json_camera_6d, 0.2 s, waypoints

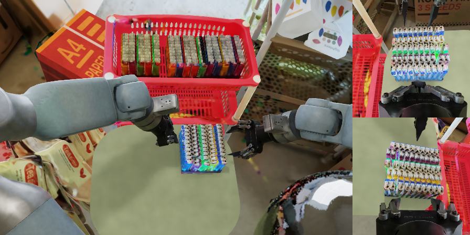R 157 77 1046, -57 24 78, -4 -96 27, 65. L 2 71 1019, 36 38 85, 6 90 -43, 0. Camera 1500, 11 -49 -86
{"right": {"position": [0.157, 0.077, 1.046], "rotation": [-0.818, -0.120, -0.562, -0.043, -0.962, 0.269], "gripper": 0.065}, "left": {"position": [0.002, 0.071, 1.019], "rotation": [0.930, -0.208, -0.302, 0.061, 0.900, -0.432], "gripper": 0.000}}

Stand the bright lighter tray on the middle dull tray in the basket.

{"right": {"position": [0.150, 0.084, 1.063], "rotation": [-0.817, -0.118, -0.564, -0.041, -0.964, 0.261], "gripper": 0.065}, "left": {"position": [0.003, 0.077, 1.035], "rotation": [0.931, -0.205, -0.303, 0.060, 0.903, -0.426], "gripper": 0.000}}
